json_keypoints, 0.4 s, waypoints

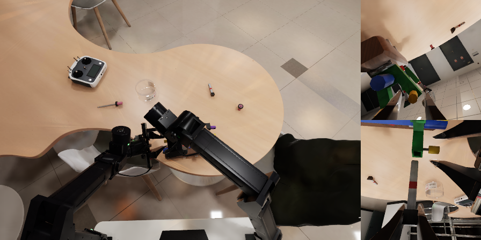R 386 33 214, 53 6 -84, -10 99 1, 16. L 358 66 124, 36 -82 -43, 85 9 52, 30. Camera 48 6 877, 48 -1 -88, -3 -100 -1
{"right": {"points": [321.9, 25.6, 315.5, 387.7, 15.5, 214.1, 384.1, 50.9, 214.5]}, "left": {"points": [314.7, 165.4, 176.0, 379.4, 68.8, 137.0, 336.8, 64.0, 110.6]}}

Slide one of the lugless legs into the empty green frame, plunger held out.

{"right": {"points": [321.9, 25.6, 315.7, 387.0, 23.1, 214.4, 384.9, 43.3, 214.6]}, "left": {"points": [314.7, 165.5, 175.9, 366.6, 67.4, 129.1, 349.7, 65.5, 118.6]}}
